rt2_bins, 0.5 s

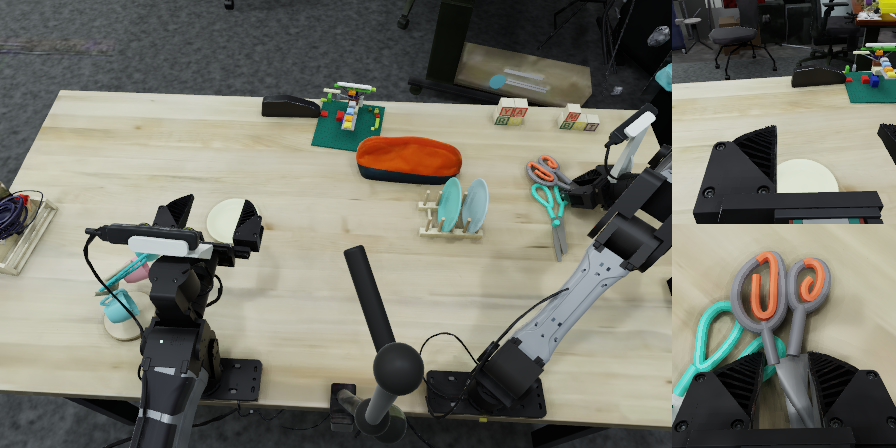R 465 -488 15, 53 51 -68, 69 -72 -1, 37. L 263 239 184, 100 -4 -3, -4 -100 -4, 93. Camera -196 0 869, 53 3 -85, 6 -100 0

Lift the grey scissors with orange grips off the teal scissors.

0 130 127 129 128 128 128 255 128 128 128 128 128 128 0
